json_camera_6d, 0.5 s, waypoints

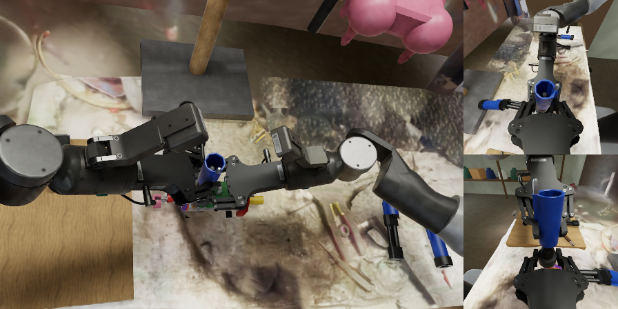R -48 57 624, -98 17 -5, -18 -91 37, 36. L -33 30 569, 71 7 70, 26 90 -35, 29. Camera 707, 28 -44 -85
{"right": {"position": [-0.048, 0.057, 0.624], "rotation": [-0.020, -0.377, -0.926, -0.176, -0.910, 0.374], "gripper": 0.036}, "left": {"position": [-0.033, 0.030, 0.569], "rotation": [0.656, -0.433, -0.618, 0.264, 0.899, -0.349], "gripper": 0.029}}

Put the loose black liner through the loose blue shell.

{"right": {"position": [-0.048, 0.057, 0.624], "rotation": [-0.020, -0.376, -0.926, -0.177, -0.910, 0.374], "gripper": 0.000}, "left": {"position": [-0.036, 0.036, 0.581], "rotation": [0.654, -0.437, -0.618, 0.266, 0.897, -0.353], "gripper": 0.000}}
